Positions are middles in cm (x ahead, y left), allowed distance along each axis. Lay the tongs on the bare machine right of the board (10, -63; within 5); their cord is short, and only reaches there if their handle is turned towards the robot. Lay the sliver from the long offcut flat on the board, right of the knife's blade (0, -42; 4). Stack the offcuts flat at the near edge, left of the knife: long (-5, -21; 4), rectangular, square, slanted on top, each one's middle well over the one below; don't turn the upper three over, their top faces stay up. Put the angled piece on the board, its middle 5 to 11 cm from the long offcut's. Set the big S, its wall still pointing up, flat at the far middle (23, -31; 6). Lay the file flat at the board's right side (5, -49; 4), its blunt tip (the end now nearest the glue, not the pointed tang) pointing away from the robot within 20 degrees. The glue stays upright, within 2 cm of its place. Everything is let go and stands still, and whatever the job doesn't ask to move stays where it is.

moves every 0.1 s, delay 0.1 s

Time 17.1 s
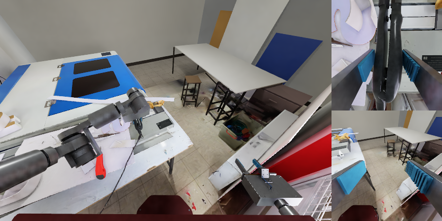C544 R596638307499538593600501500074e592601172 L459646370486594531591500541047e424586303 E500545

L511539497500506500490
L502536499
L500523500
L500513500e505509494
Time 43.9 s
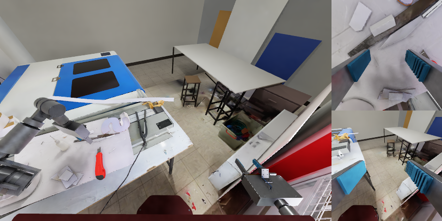C544 R596638307499538593600501500074e591601171 L382653343501600505597500477065e368598280 E500545

L505497530497474500500
L504496518499486500500
L502497508500495500500
L501499502
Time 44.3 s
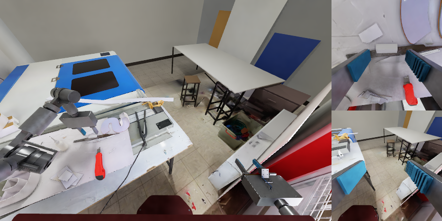C544 R596638307499538593600501500074e592601172 L383653354500600500599500512065e378592292 E500545

hold
hold
L499508501500499500500
L498518502500498500500
L499520501
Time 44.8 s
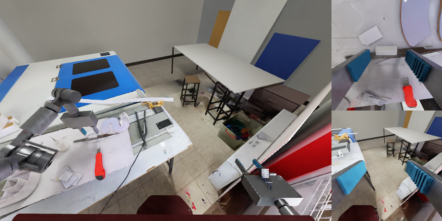C544 R596638307499538593600501500074e592601172 L383656355500600501599500514065e379593292 E500545

L500518500
L500509500
L500502500
hold
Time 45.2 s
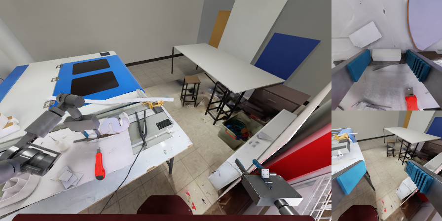C544 R596638307499538593600501500074e592601172 L383661355500600501599500514065e379594291 E500545

hold
L500500499500500500460
L500499500500500500460
L500499500500500500460
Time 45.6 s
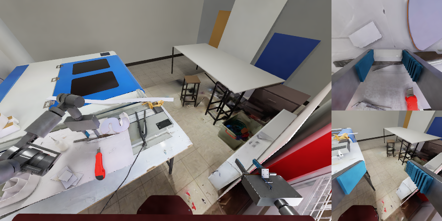C544 R596638307499538593600501500074e592601172 L383661355500600501599500514052e379594291 E500545

L500500500500500500460
L500500500500500500460
L500491499
L500484499
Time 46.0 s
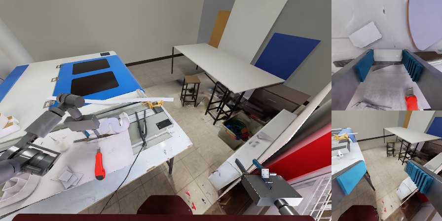C544 R596638307499538593600501500074e591601172 L383661354500600500599500514051e379595291 E500545

L500485487
L500488475
L497495459
L494500446
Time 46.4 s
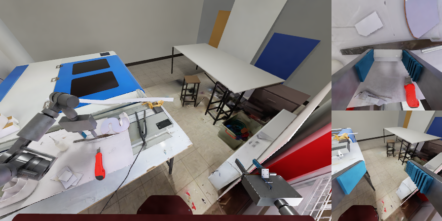C544 R596638307499538593600501500074e592601172 L383655345500600502599500514051e374599284 E500545

L484502444499499500490
L476501448
L469500453
L465501458
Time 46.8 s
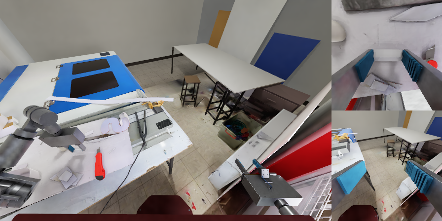C544 R596638307499538593600501500074e592601172 L374655323500600501599500515051e365607267 E500545

L474510471
L483516483
L492514493
L498510498
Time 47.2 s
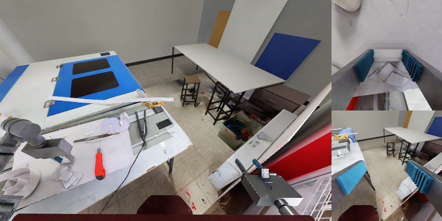C544 R596638307499538593600501500074e592601172 L366660314500600500599500515051e360608256 E500545

L500505500
hold
hold
hold
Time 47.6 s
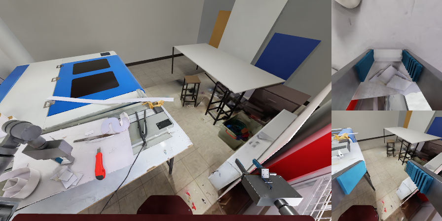C544 R596638307499538593600501500074e592601172 L366661314500600501599500515051e360609255 E500545

L500499500500499500514
L500499500500499500513
L501490500500500500507
L502481501
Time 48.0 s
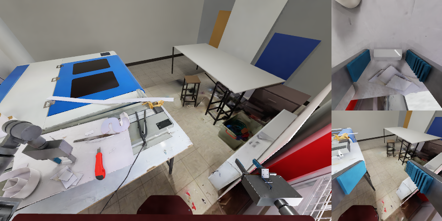C544 R596638307499538593600501500074e592601172 L366661314500600500599500515066e360608256 E500545

L513478512502509500500
L524478522504518500500
L531487532506525500500
L533496538507528499500
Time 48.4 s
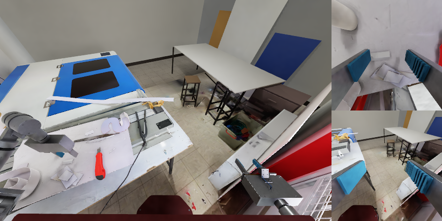C544 R596638307499538593600501500074e592601172 L375652322500600505600500490065e360605263 E500545

L527499542507530498500
L518499543507530498500
L506498544506529497500
L497498547506529496500
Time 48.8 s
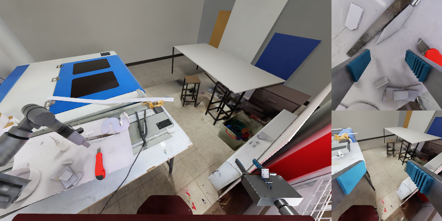C544 R596638307499538593600501500074e592601172 L383653338507599513587500451065e362600272 E500545

L489498548506528495500
L482498548505527495500
L484496536503519497500
L491495523502511497500
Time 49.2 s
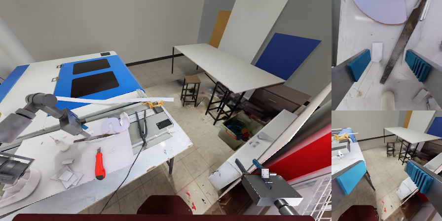C544 R596638307499538593600501500074e591601172 L376652360520597515558501418065e364589284 E500545

L496497511501505498500
L500498503
hold
hold
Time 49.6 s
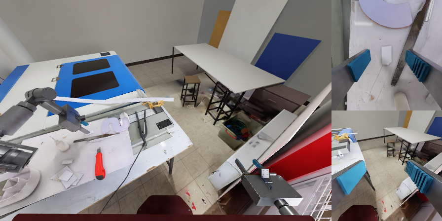C544 R596638307499538593600501500074e592601172 L375652362522597514553500415065e366585288 E500545

hold
hold
L500507501500498500477
L498515503500496500477
L499520502500497500491
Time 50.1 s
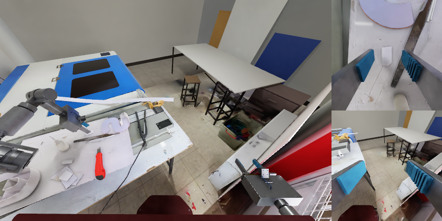C544 R596638307499538593600501500074e592601172 L375654362522596515555500416048e366586288 E500545

L500522500
L500516499
L500510499
L500504500
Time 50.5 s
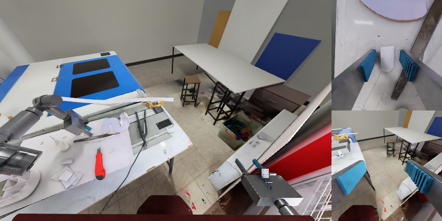C544 R596638307499538593600501500074e592601172 L375661362522596515556500417043e368588288 E500545

hold
hold
hold
L500500500500500500460
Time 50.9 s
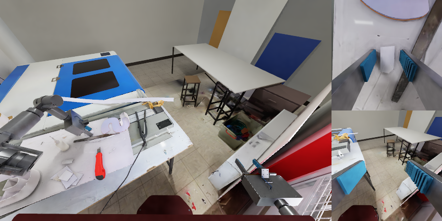C544 R596638307499538593600501500074e592601172 L375662362522596515556500417043e368588288 E500545

L500499500500500500460
L500499500500500500477
L500500500500500500477
L500500500500500500477
L500490499500501500490
L500481498
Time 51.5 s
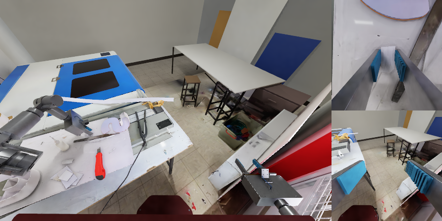C544 R596638307499538593600501500074e591601172 L375662362522597515556500417025e367588287 E500545

L501482484500511500490
L501486469500521500490
L501494450499531501490
L502499438500539501490
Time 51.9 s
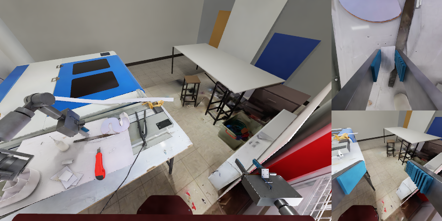C544 R596638307499538593600501500074e592601172 L376655350525596509529501404025e360588280 E500545

L501502434499541500490
L501501434499541500490
L501500434499541500490
L501501434499541500490
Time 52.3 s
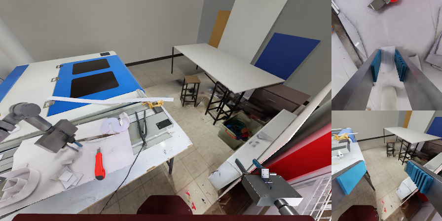C544 R596638307499538593600501500074e592601172 L377655326526597494473502404025e351589268 E500545

L501501435499541501490
L500501437499539501490
L500504454499528500490
L500508471499517500490e497502484
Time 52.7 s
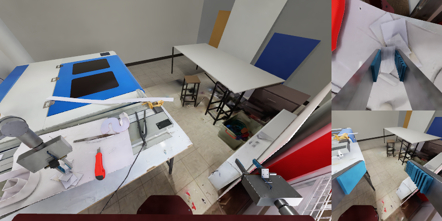C544 R596638307499538593600501500074e592601172 L378656299517597481424501435025e344586255 E500545

L500509487500508500490e501507491
L500510496
L500505500
hold
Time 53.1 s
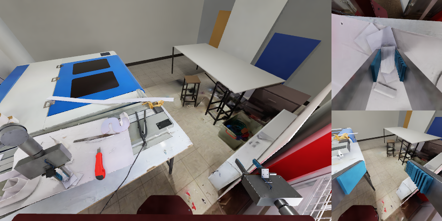C544 R596638307499538593600501500074e591601172 L377659294515597479417500444025e343587251 E500545

hold
hold
L500499500500500500514
L500498500500500500513
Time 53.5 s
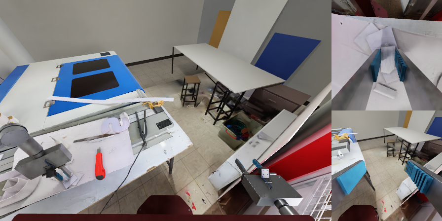C544 R596638307499538593600501500074e591601172 L377659294515597479417500444030e343587251 E500545

L500490501500499500507
L501481502
L507468515500487500500
L514458528500475500500
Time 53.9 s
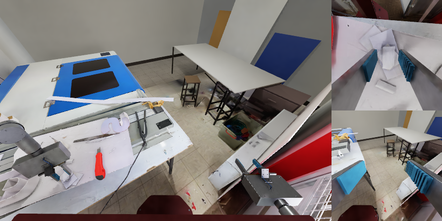C544 R596638307499538593600501500074e592601172 L379652296517596480423500436039e344586254 E500545

L521469542501465500500
L526483551500457499500
L528491555501455498500
L528497555501455499500
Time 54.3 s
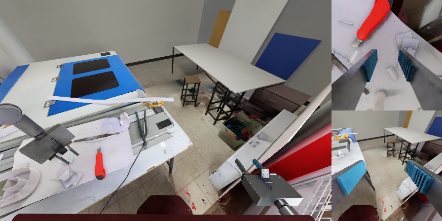C544 R596638307499538593600501500074e592601172 L388643313525596490466500406039e348586263 E500545

L527498553500455499500
L528498555501454499500e529519527
L527499555501455499500e534519528
L526499552501455499500
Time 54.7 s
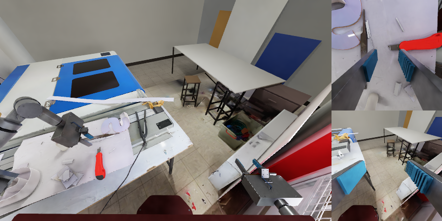C544 R596638307499538593600501500074e592601172 L400643340525596512545499411039e361594276 E500545

L528498554501455500500
L528498554501455500500
L528498554502455500500
L527498553502455500500
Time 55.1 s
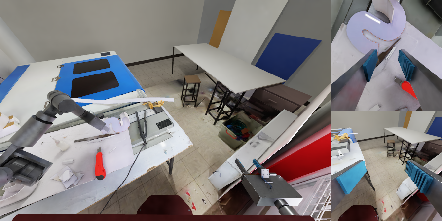C544 R596638307499538593600501500074e592601172 L410643360513596526589500454039e377597288 E500545

L527497552502456500500
L527496549502459500500
L518498533501472500500
L512496520501484500500
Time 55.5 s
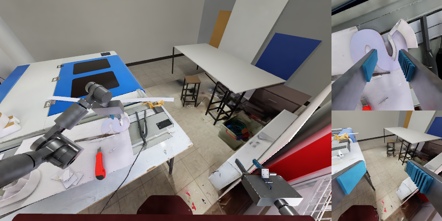C544 R596638306499538593600501500074e591601171 L421643381495595531599500516039e400591300 E500545

L505498509500492500500
L502497502
hold
hold
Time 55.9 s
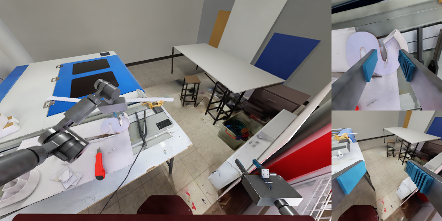C544 R596638307499538593600501500074e592601172 L422643384492595529596500526039e407586303 E500545

hold
L499506502500501500492
L498513503500502500492
L499522501
L500530500
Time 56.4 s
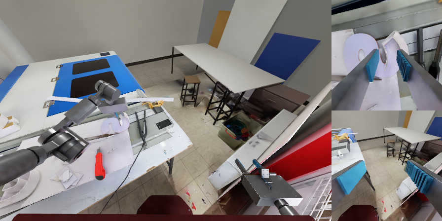C544 R596638307499538593600501500074e592601172 L422648385493595530597500525032e407587303 E500545

L500522500
L500513500
L501506500
hold
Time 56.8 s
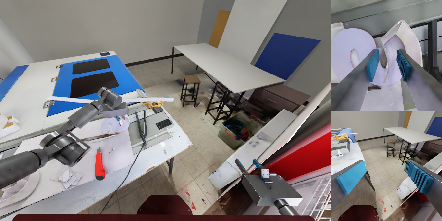C544 R596638307499538593600501500074e592601172 L422654385492595530597500525032e407590302 E500545

hold
hold
L500499500500500500469
L500499500500500500469
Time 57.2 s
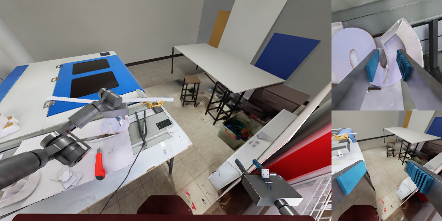C544 R596638307499538593600501500074e592601172 L422655385492595530597500525010e407590302 E500545

L500500500500500500491
L499500500500500500494
L500499500500500500494
L500500500500500500494
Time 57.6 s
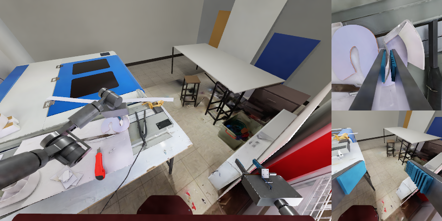C544 R596638307499538593600501500074e592601172 L422655386492595531597500525008e407590302 E500545

L500492500
L500484500
L495481496
L489480494
L472489486500497500494
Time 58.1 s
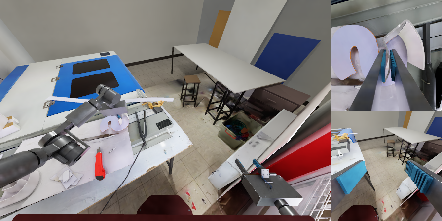C544 R596638307499538593600501500074e592601172 L420648384492595531597500525007e403590301 E500545

L458497479500495500494
L446502483499494500494
L442502490499493500494
L444501501500493500494
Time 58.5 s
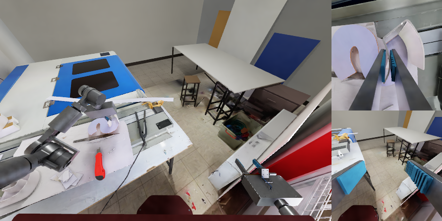C544 R596638307499538593600501500074e592601172 L402647378491595529595500531007e393594297 E500545

L446502510500494500494
L462511510500496500494
L476519508
L491517503
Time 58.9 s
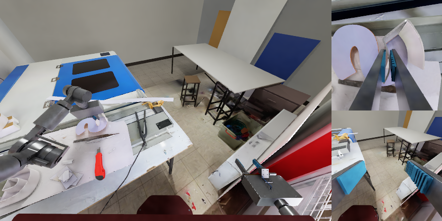C544 R596638307499538593600501500074e592601172 L382652381488595529592500538007e386591296 E500545

L497512500
L500506500
hold
hold
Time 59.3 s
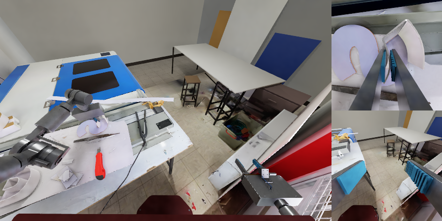C544 R596638307499538593600501500074e592601172 L382655381489595528592499540008e386592296 E500545

hold
hold
L499499501500500501528
L499499501500500501528
L500494500500501500513
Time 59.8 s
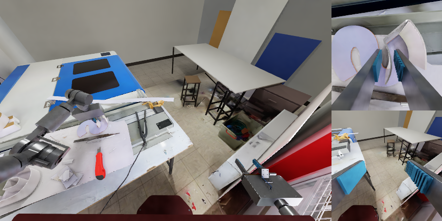C544 R596638307499538593600501500074e591601172 L381655381488595528592500539034e386591296 E500545

L499489499
L493493493498512499500
L488497488496523499500
L482498480494533499500
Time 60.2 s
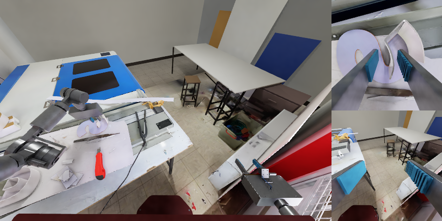C544 R596638307499538593600501500074e591601172 L379652379494596528598500520034e381590295 E500545

L479500473492543500500
L483500471491545501500
L486499470491545502500
L493498468492546504500
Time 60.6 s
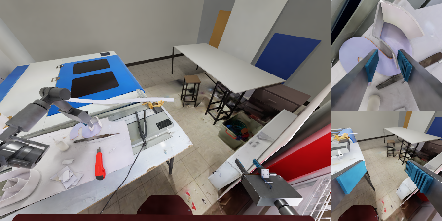C544 R596638307499538593600501500074e592601172 L372653367507599514587501451034e371585292 E500545

L497499467493546505500
L502500467495543506500
L505500467496542507500
L503501477497528505500
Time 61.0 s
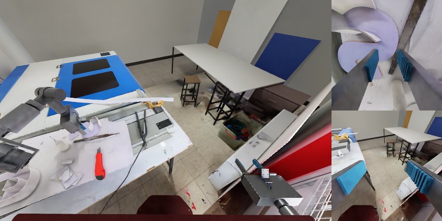C544 R596638307499538593600501500074e592601172 L373652355504600504544501410034e367584289 E500545

L501500487498515503500
L501500494499507502500
hold
hold
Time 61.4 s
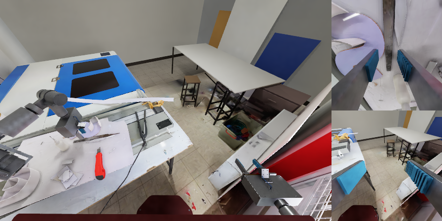C544 R596638307499538593600501500074e592601172 L374653349501600501523500403034e364585287 E500545

hold
L499507500500498500500
L501514500500497500500
L501519500
L500524500
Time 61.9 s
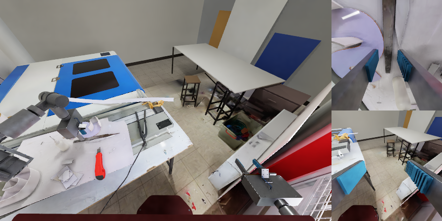C544 R596638307499538593600501500074e592601172 L374657349500600500525500403034e364587286 E500545

L500518500
L500510500
L500504500
hold
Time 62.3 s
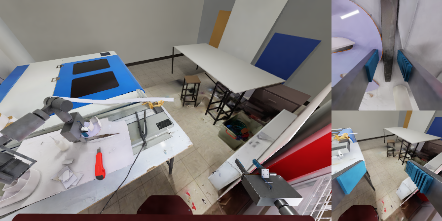C544 R596638307499538593600501500074e592601172 L374662349501600500525500403034e365589286 E500545

hold
hold
hold
L500500500500500500466
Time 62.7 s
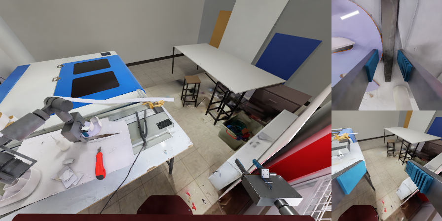C544 R596638307499538593600501500074e592601172 L374662349501600501525500403034e365589286 E500545

L500500500500500500466
L500500498500499501487
L500498499
hold
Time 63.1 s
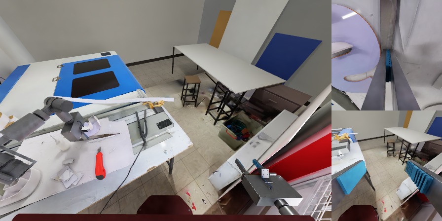C544 R596638307499538593600501500074e592601172 L374662350500600501525501403000e365589286 E500545

hold
L500499503
L499498505
L499491503
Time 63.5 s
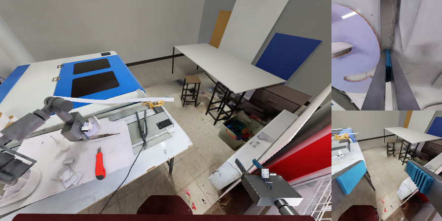C544 R596638307499538593600501500074e592601172 L374662350500600501525501403000e365588286 E500545

L499485501
L505478502500504500500
L510472503500508500500
L524482507500518500500
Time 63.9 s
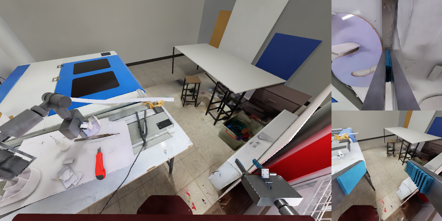C544 R596638307499538593600501500074e592601172 L375655350500600500522500402000e366586288 E500545

L537492510500527500500
L546497512500533500500
L552499514500538500500
L555499515500540500500
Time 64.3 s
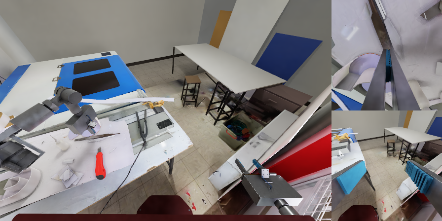C544 R596638307499538593600501500074e592601172 L391652354500600500477500403000e373584294 E500545

L555499515500540500500
L550502513500536500500
L546505512500532500500
L532515509501523499500
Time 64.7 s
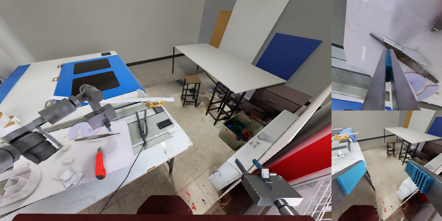C544 R596638307499538593600501500074e591601172 L414653359500600499427500431000e387581302 E500545

L520524506501514499500
L509519502500506500500
L504512500
L500505500
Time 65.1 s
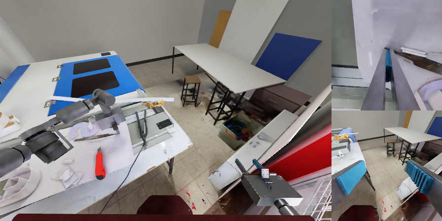C544 R596638307499538593600501500074e592601172 L421661362501600500416501446000e395582304 E500545

L500501500
Le504503499
Le504503499
hold
